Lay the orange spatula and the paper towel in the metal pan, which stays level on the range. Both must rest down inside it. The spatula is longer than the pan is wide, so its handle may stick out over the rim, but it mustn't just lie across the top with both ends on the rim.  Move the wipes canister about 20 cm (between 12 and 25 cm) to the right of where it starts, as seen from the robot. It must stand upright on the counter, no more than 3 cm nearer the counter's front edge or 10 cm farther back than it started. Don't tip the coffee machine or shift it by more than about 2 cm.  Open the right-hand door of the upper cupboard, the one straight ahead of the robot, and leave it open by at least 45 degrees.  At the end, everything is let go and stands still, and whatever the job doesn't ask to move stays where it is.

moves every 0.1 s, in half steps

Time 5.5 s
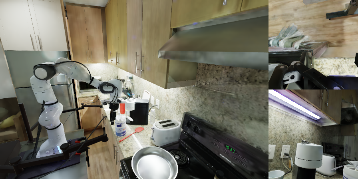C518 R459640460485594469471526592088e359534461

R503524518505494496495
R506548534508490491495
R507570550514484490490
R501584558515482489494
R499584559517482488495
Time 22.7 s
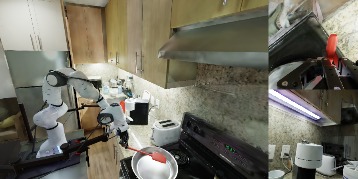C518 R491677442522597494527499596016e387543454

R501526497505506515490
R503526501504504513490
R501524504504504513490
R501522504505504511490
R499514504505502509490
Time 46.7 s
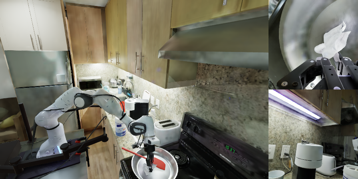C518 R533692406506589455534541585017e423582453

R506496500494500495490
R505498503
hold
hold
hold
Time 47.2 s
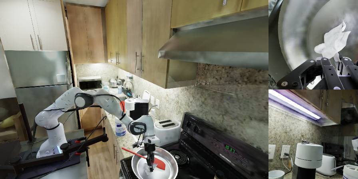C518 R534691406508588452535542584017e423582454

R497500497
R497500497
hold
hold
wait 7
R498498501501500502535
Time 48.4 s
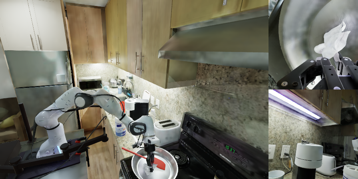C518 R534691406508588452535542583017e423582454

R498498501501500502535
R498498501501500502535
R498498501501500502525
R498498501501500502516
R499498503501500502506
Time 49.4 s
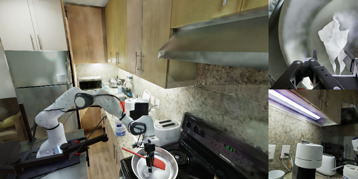C518 R533692406507588452535542583052e423582454

hold
hold
hold
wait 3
R496476516
R490450530
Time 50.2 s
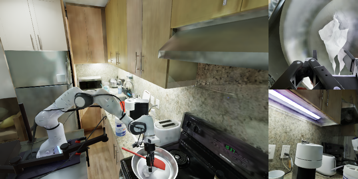C518 R534690406507588453535542584052e422581455

R479414553500500500508
R467388571500500500508
R439384588500500500512
R415392597503500501505
R396426591506500500510
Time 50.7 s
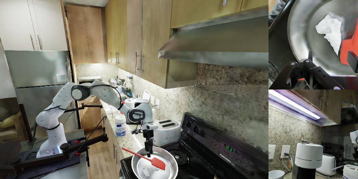C518 R531671419508588454533541585066e416569459

R386456577508500500505
R382480566510498499505
R411494542510500497500
R414504541509500495504
R413508544511498495500
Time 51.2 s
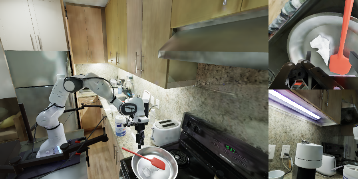C518 R516667430507591459530538588073e404555461

R407512550513498494500
R423508541508500493500
R421504543510500493505
R418504546510500493505
R410506553513500494500
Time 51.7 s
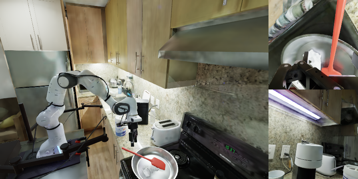C518 R504668438509593464526533591080e395548461

R425504542510502493500
R424506545510502493505
R421506550513500494505
R415510558515500493500
R431508547513502494500
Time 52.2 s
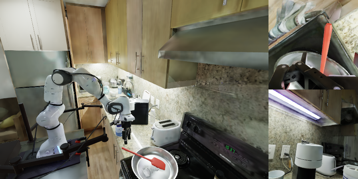C518 R491670446510595470522528593085e387543462

R430508551512502492500
R430510557512504490500
R424514565514504490500
R439510552512504490500
R439510554509506487500
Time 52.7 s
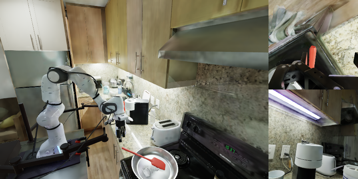C518 R480673455512596475521522595085e380540462

R438512557505508482500
R433516567504508478500
R445512553503508482500
R444514557505508482500
R447514560505508482500
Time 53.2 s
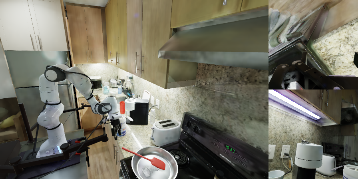C518 R471676465519595474524521595085e375538463

R442518570504508480500
R453514557505508484500
R452516561505508484500
R452516563507508481500
R447522573506508479500
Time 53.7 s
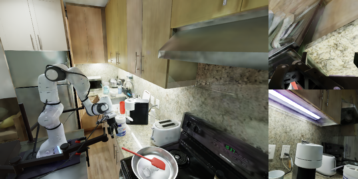C518 R463681476527592473526520594085e372537465

R456516560507508483500
R454518562508508485500
R454520567507508483500
R446524575507506483500
R455522558507506487500
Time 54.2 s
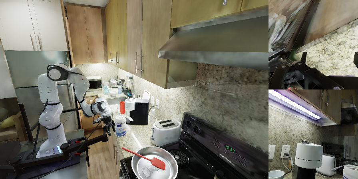C518 R456684488536590474529516594085e372537468

R453526558505508488500
R454528560504508486500
R447534571504508484500
R456530555505508488500
R455532558505508488500
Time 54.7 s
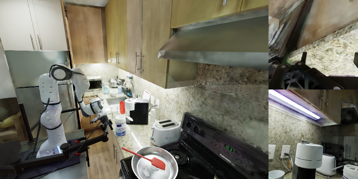C518 R448688500543587474531513594085e373538472

R454532560504508486500
R448536568504508484500
R459530557503506489500
R463534562504506486500
R471538568504506486500
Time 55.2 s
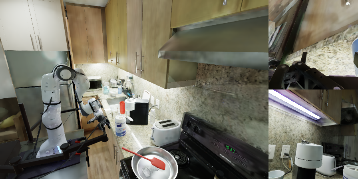C518 R440692510549583472534511594085e374540478

R470544580505508484500
R476538566505506488500
R493546571504506486500
R510550572505506484500
R522556583505506482500
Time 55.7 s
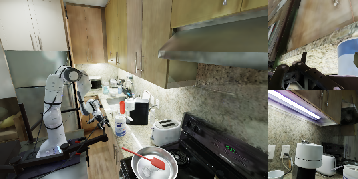C518 R438696522557577472536508593085e379544486

R536562583505506482500
R550564579505506482500
R557564568504506484500
R550558554505506488500
R545552543503506491500
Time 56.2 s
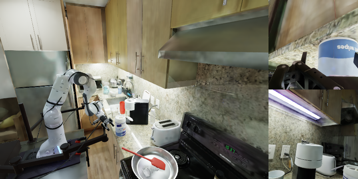C518 R447702534564571471538504592085e388553496

R538544534504506492500
R532538528504504492500
R526534523504504492500
R522532518505502494500
R517530516505502494500
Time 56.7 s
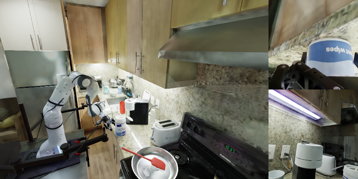C518 R452705538566568470539502592085e392559500

R517528514503502495500
R514526512503502495500
R514526512503502495500
R510526512
R506524506
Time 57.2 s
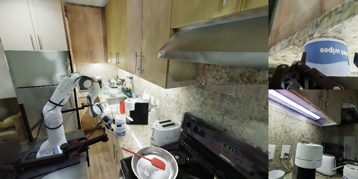C518 R455707540568567470540502592085e393561502

R503522503
R501520502
R500518500
R498518501
R498518501
